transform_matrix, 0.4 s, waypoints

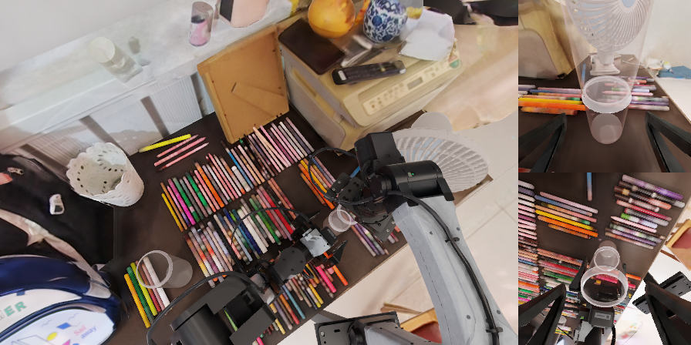R 271 -229 176, 8 1 -100, -73 -68 -6, 98. L 260 -203 55, 50 -84 -19, -86 -51 0, 98. Camera 144 -2 793, 38 -5 -93, -14 -99 0
right matrix: 0.675 -0.733 0.080 0.271 -0.736 -0.677 0.007 -0.229 0.049 -0.064 -0.997 0.176; gripper: 0.098
left matrix: 0.091 -0.859 0.503 0.260 -0.161 -0.512 -0.844 -0.203 0.983 -0.004 -0.185 0.055; gripper: 0.098

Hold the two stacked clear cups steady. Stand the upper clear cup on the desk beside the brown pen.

right matrix: 0.678 -0.735 0.011 0.275 -0.735 -0.678 0.011 -0.229 -0.001 -0.016 -1.000 0.150
left matrix: 0.051 -0.858 0.511 0.274 -0.091 -0.513 -0.853 -0.226 0.995 -0.003 -0.104 0.055
